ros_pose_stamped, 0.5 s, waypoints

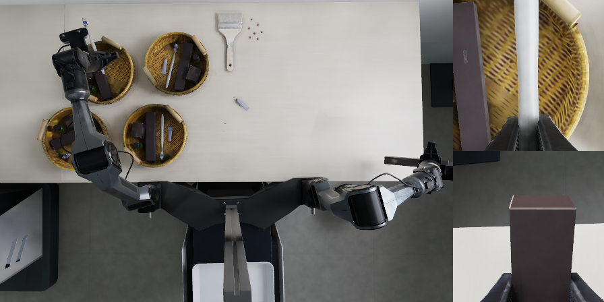R 87 -667 154, 16 -57 -80, -98 1 -20, 27. L 451 416 202, 33 8 -94, 24 -97 0, 10. Camera 110 2 1146, 4 1 -100, -3 -100 -1
right_pose: {position: {x: 0.0867, y: -0.6667, z: 0.1544}, orientation: {x: 0.645, y: -0.697, z: 0.278, w: 0.145}}
right_gripper: {position: 0.0271}
left_pose: {position: {x: 0.4510, y: 0.4160, z: 0.2021}, orientation: {x: -0.978, y: -0.119, z: -0.170, w: 0.021}}
left_gripper: {position: 0.0097}

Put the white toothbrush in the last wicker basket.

right_pose: {position: {x: 0.0094, y: -0.7050, z: 0.1489}, orientation: {x: 0.595, y: -0.705, z: 0.305, w: 0.237}}
right_gripper: {position: 0.0239}
left_pose: {position: {x: 0.4462, y: 0.4498, z: 0.2063}, orientation: {x: -0.970, y: -0.164, z: -0.177, w: 0.027}}
left_gripper: {position: 0.0000}
